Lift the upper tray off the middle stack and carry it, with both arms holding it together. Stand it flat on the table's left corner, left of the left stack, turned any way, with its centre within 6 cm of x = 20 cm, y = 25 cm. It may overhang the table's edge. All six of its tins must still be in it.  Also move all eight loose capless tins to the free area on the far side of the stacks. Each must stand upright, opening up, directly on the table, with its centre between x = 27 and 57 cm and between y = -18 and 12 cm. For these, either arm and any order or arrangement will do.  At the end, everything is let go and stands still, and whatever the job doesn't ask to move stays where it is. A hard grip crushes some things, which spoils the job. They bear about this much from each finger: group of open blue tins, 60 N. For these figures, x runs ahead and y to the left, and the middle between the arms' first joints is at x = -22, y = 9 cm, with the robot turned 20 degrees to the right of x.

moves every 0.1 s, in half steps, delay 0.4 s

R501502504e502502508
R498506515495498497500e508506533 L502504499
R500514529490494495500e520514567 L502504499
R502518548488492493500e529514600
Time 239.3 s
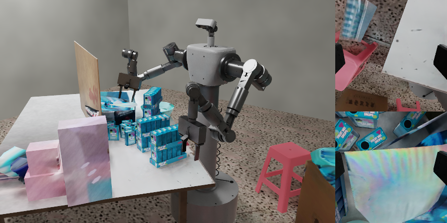C520 R425662776477596483407483532094e434649832 L528675588497600500446499584094e575655605

R505516561485492492500e542510627
R509506572483492492500e554496649
R511490580480490496500e565478664
R514468583479488500500e574454672
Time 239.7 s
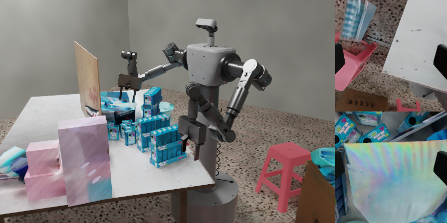C520 R426665780482596478405488529094e437651842 L528675588497600500446499584094e575655605

R517442580481486506500e576422672
R522414568482484509500e575390661
R529390548483480513500e569360642
R534370523484476515500e557334617
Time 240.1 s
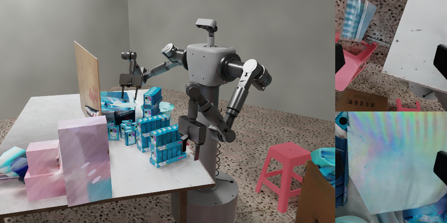C520 R428665792489593464403497522094e447651869 L528675588497600500446499584094e575655605

R543362491486472515500e541320584
R553362459487468514500e519308551
R561366432489464512500e501308518
R572382412490462507500e485318490
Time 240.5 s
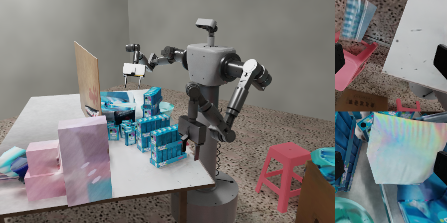C520 R435644805489584446401492507094e463624904 L528675588497600500446499584094e575655605

R577394400488464503500e473338466
R579416400491468498500e466362449
R575434407493472496500e462388442
R567450422493476496500e467418445
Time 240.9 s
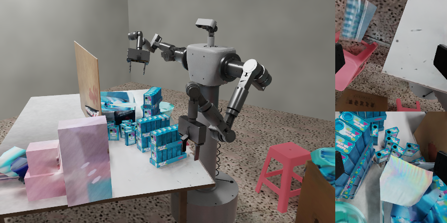C520 R447614794497576435403482484094e467586914 L528675588497600500446499584094e575655605

R550466444494482495500e474444455
R530480466498490499500e483466472
R513492488e495486489
R503498497
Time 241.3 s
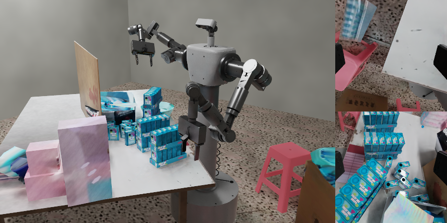C520 R462597774514570430409481464094e461559905 L528675588497600500446499584094e575655605

hold
hold
hold
R496500499501498504500e496494495
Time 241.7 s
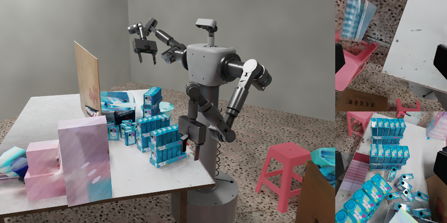C520 R468593768519568430411482458094e458552900 L528675588497600500446499584094e575655605

R478506496506492513500e488482481
R455512488514486525500e473466458
R436518479519480536500e460454435
R418522468524472545500e449450411
R407524452527464548500e436452388
R402526435529458550500e426464361
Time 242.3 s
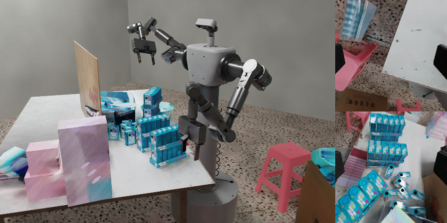C520 R464594767517572433414477454094e455549896 L528675588497600500446499584094e575655605

R404530416531452549500e419484338
R413542394531448543500e417510318
R428554377530446537500e424540306
R448568367527448529500e434570298
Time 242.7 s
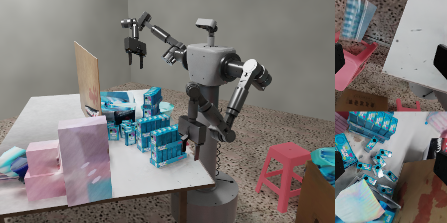C520 R445598758502586449440461431094e443541875 L528675588497600500446499584094e575655605

R472586364528450519500e450600296
R499606371528452509500e471626302
R529620385526456496500e494642318
R553630405526460488500e518650336
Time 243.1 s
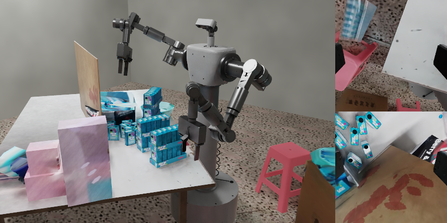C520 R426608735489594468485467407094e428545837 L528675588497600500446499584094e575655605

R575636428526466482500e537652356
R591632448524470476500e554644378
R598620471523474472500e561628403
R597602488521478473500e563608423
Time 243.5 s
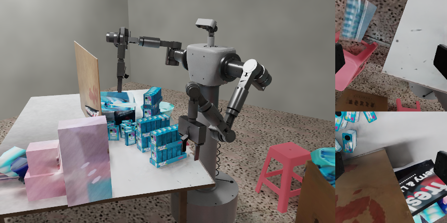C520 R426630709493599485521486403094e423571796 L528675588497600500446499584094e575655605

R589580497518482476500e560586441
R571556502513486481500e546560459
R542532502507492489500e527532478
R516510499e512510490
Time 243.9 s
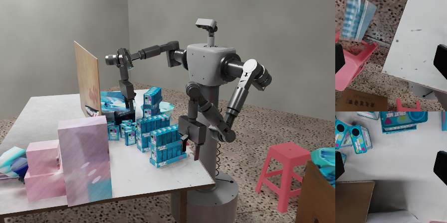C520 R444657700512599503541498409094e433600772 L528675588497600500446499584094e575655605

R504500499
hold
hold
hold
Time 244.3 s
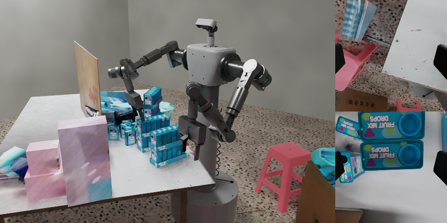C520 R456668701523597513549500413094e441612764 L528675588497600500446499584094e575655605

L505502494500498500500e507500496
L520504482502492499500e522498481
L540506465501484498500e545496462
L560504449501476496500e567490445
L577500438503470495500e585482433
L594492431503466495500e603472426
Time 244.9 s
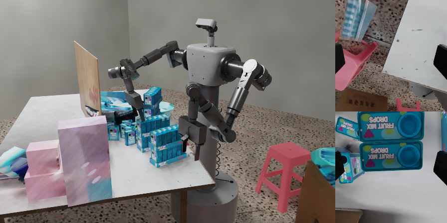C520 R456668700523596513549500413094e441612764 L529675587497600500444498583094e577655604

L607482431503460495500e617460424
L616472434502456493500e628446425
L620458440502456493500e633430429
L622444447502456493500e634416438
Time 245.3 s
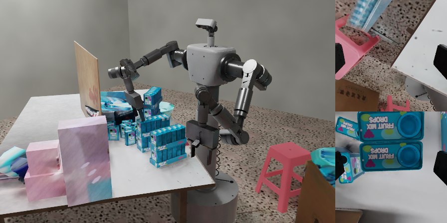C520 R456668700523596513549500413094e441612764 L543676576500600501429499570094e593652592

L620434461500454492500e631406449
L613426473500456492500e624396461
L604422486500458492500e613392473
L591422496498460492500e600392485
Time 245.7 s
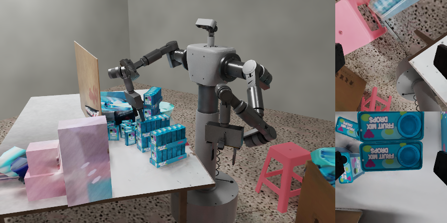C520 R456668700523596513549500413094e441612764 L568669563503600504409501542094e620639577

L576426505498466492500e584396494
L564432510498470492500e566406499
L548444513498476494500e549422504
L533458511501484496500e535442504
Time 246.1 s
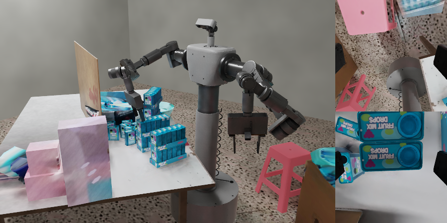C520 R456668700523596513549500413094e441612764 L591653559507600506401507509094e645618569

L519476507501490498500e518466503
L507492504e507488502
L501498502
hold
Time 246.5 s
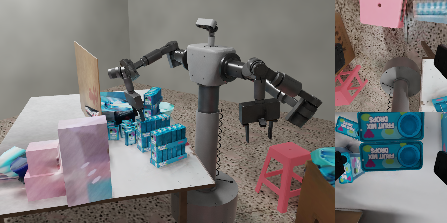C520 R456668700523596513549500413094e441612764 L603640561511599507401511488094e658600569

hold
hold
L506498498499498498500e504494501
L520492498498492494500e514480504
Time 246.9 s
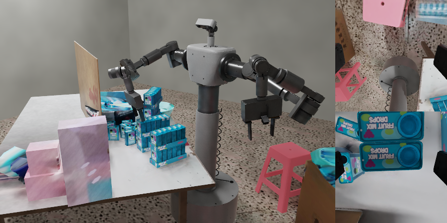C520 R456668700523596513549500413094e441612764 L605637562511599508402512484094e661596570

L539480497495486491500e528462510
L553468497494482487500e536440515
L560456497492478481500e535418519
L556442500489476478500e523400520
L545428503485478477500e509382524
L524426512483484472500e479370521
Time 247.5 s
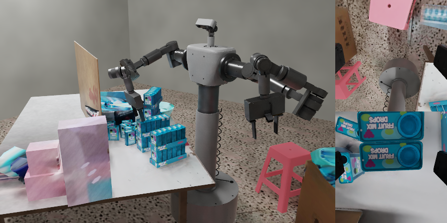C520 R456668700523596513549500413094e441612764 L609635561514599507404515478094e663592571

L496420516481488472500e449366519
L468426524483494470500e415370517
L440438537483502470500e384380516
L419460549485508469500e358402515
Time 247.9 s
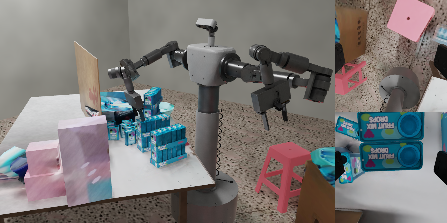C520 R456668700523596513549500413094e441612764 L621623561528596503412527460094e668571575

L404484564489514470500e337428513
L399506576494520473500e325454516
L403526587500524473500e324482519
L413540594503524474500e329504521
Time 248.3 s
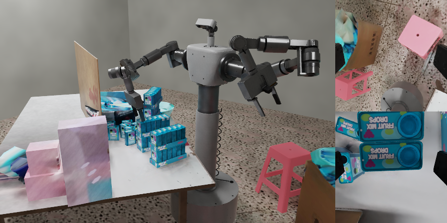C520 R456668700523596513549500413094e441612764 L612606568550586490422539451094e647542579

L430548594505522476500e344522523
L447548589508520479500e367534523
L462544578510518485500e396536522
L478534559507514488500e426530518
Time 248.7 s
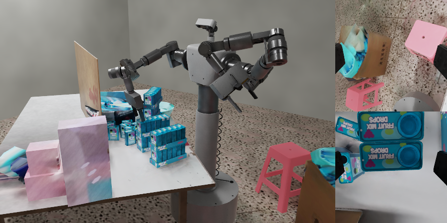C520 R456668700523596513549500413094e441612764 L591608585564574478425553460094e612533583

L489518534504508493500e457518511
L498506513e487506504
hold
hold
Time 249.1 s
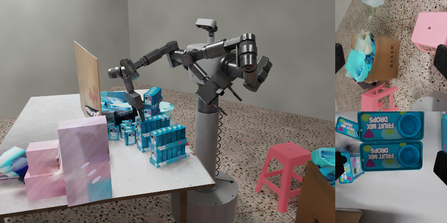C520 R456668700523596513549500413094e441612764 L580617603570566473428565474094e586538587

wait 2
L484508501499504502500e489502505
L436532509501514510500e458510519
L376562526506530519500e421524538
L325590551510546526500e392540559
L284610589516558533500e375558579
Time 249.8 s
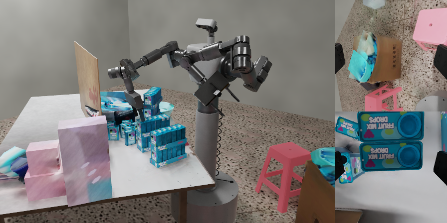C520 R456668700523596513549500413094e441612764 L579619606570565471429566477094e580541590

L262620639523568535500e369576599
L262622695529576535500e372592617
L283612746533576534500e387600627
L317592777536574531500e408602633
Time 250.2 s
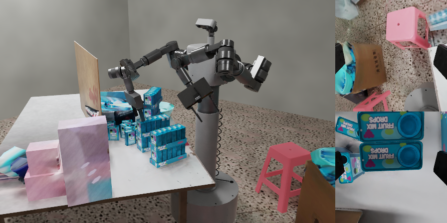C520 R456668700523596513549500413094e441612764 L554631612553575461417556496094e566545597

L360568781536568529500e432594629
L404542755531556526500e454580614
L444520704524542518500e472560590
L474508622515524510500e487536554
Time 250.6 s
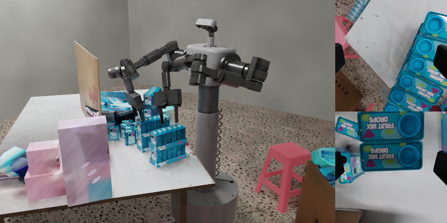C520 R456668700523596513549500413094e441612764 L498659659502594466422523559094e538566624

L493504546505508503500e495514518
L498500507
hold
hold
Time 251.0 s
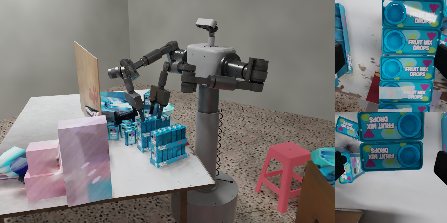C520 R456668700523596513549500413094e441612764 L479667708477597490449497586094e528581645

hold
R499504498 L501504504502502501500
R499508496 L500508506502504501500
R499516496 L499518504
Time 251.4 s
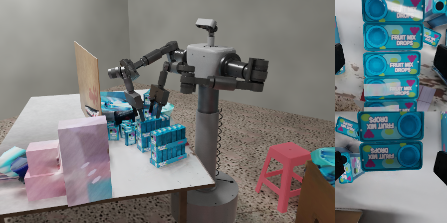C520 R456668700523596513549500413094e441612764 L478667710476597492450495586094e528583647

R499522498 L499526504502502501500
R500516500 L499518504
R500516500 L500518500
R500522500 L500524500
R500526500 L500526500
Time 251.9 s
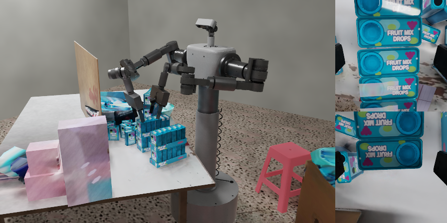C520 R456670700523597513549500413094e442613764 L478670712476597493452494588094e528584647

R500526500 L500528500
R500526500 L500528500
R500526500 L500526500
R500524500 L500526500
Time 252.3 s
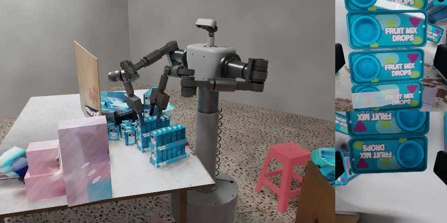C520 R456674700523597513549500413094e442615764 L478674712475597494453493588094e528587647

R500518500 L499522498
R500518500 L500520500
R500518500 L500518500
R501516502 L500518500
